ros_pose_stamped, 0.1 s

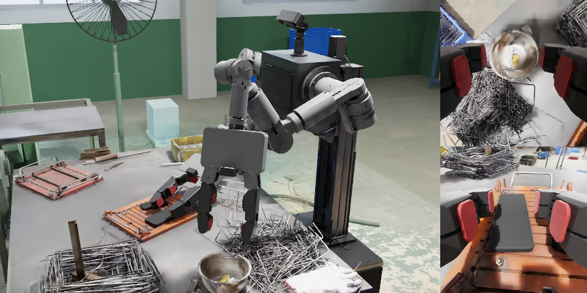R 605 148 56, 82 45 -34, 48 -88 -1, 89. L 532 588 182, 20 24 -95, 74 -67 -2, 106. Camera 949 1676 859, -32 -88 -34, -94 34 0
right_pose: {position: {x: 0.6053, y: 0.1485, z: 0.0555}, orientation: {x: -0.796, y: -0.198, z: -0.553, w: 0.146}}
right_gripper: {position: 0.0889}
left_pose: {position: {x: 0.5322, y: 0.5883, z: 0.1818}, orientation: {x: -0.904, y: -0.397, z: -0.141, w: 0.072}}
left_gripper: {position: 0.1060}

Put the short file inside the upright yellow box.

right_pose: {position: {x: 0.6047, y: 0.1495, z: 0.0569}, orientation: {x: -0.795, y: -0.199, z: -0.554, w: 0.145}}
right_gripper: {position: 0.0899}
left_pose: {position: {x: 0.5321, y: 0.5883, z: 0.1816}, orientation: {x: -0.904, y: -0.398, z: -0.140, w: 0.072}}
left_gripper: {position: 0.1057}
